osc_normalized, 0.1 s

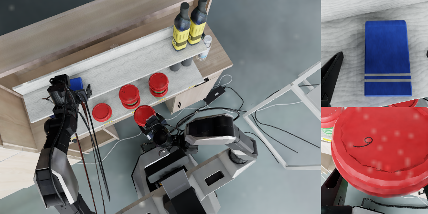R 315 -34 227, 90 20 -39, 22 -98 1, 75. L 538 171 323, 74 -19 -64, -25 -97 0, 105. Camera 99 14 1117, 25 -14 -96, -48 -88 0

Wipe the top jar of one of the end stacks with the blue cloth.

[0.000, 0.000, 0.000, 0.000, 0.000, 0.000, -0.09, -0.046, 0.015, 0.044, 0.001, 0.005, -0.006, -1.00]
